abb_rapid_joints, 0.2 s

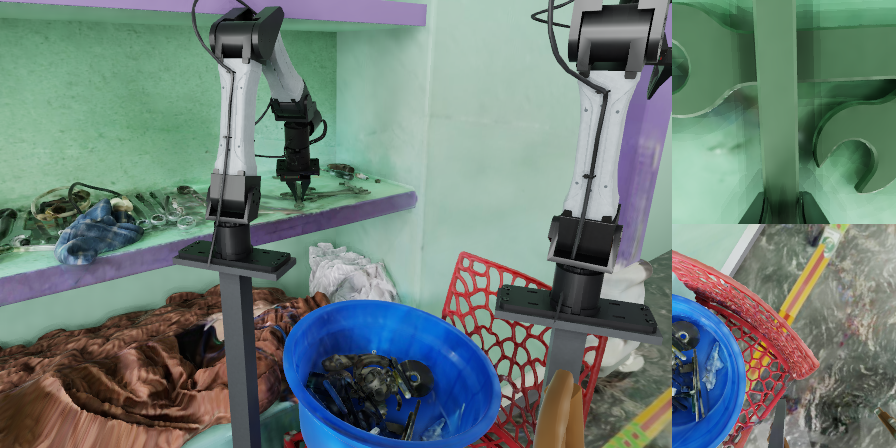R joints -14 78 98 -84 -7 -11, 274 -328 296, 45 1 -89, -2 -100 -2, 98. L joints 3 102 60 -32 -6 -21, 363 314 19, 27 11 -96, 41 -91 1, 12. Camera -714 -176 343, 89 32 -32, 34 -94 0
T_ROB_R: MoveAbsJ [-13.9,77.5,97.7,-84.2,-7.0,-10.9], vmax, fine, tool0;
T_ROB_R: g_MoveTo 98.2;
T_ROB_L: MoveAbsJ [3.0,102.3,60.1,-31.8,-5.7,-20.5], vmax, fine, tool0;
T_ROB_L: g_MoveTo 11.6;

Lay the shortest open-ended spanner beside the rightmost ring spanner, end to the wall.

T_ROB_L: MoveAbsJ [2.3,100.2,61.8,-33.9,-4.4,-20.5], vmax, fine, tool0;
T_ROB_L: g_MoveTo 0.0;
